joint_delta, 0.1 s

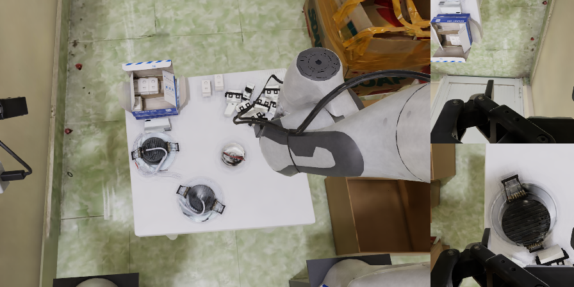R joints 3 -1 15 -157 -1 156 14, 372 -170 65, 0 0 -100, -9 100 0, 88. L joints 3 -64 8 -161 3 126 5, 345 357 384, 48 0 -88, -1 100 -1, 88. Camera 72 19 952, 31 -2 -95, -7 -100 0

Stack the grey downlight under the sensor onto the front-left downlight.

R496554496510457540533499
